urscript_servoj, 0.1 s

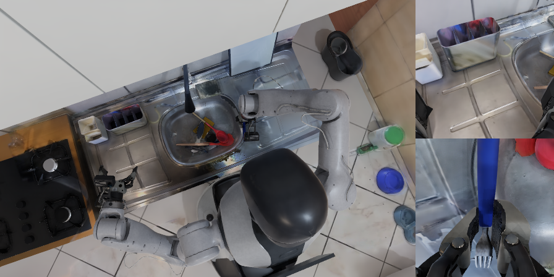R joints 28 -73 -54 -93 -87 -43 -21, 371 -122 37, -14 5 -99, 30 95 1, 13. L joints 96 -73 -149 -118 15 -50 -71, 352 453 271, 90 -34 -28, -36 -93 -2, 121. Camera 194 137 1345, 13 -5 -99, -35 -94 0
servoj([0.4927, -1.2798, -0.9415, -1.6166, -1.5149, -0.7535, -0.3742]) # right
rq_move(228) # right
servoj([1.6732, -1.2675, -2.5929, -2.0641, 0.2701, -0.8752, -1.2413]) # left
rq_move(0) # left

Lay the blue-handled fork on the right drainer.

servoj([0.5477, -1.2752, -1.0315, -1.6258, -1.6141, -0.6809, -0.4719]) # right
rq_move(255) # right
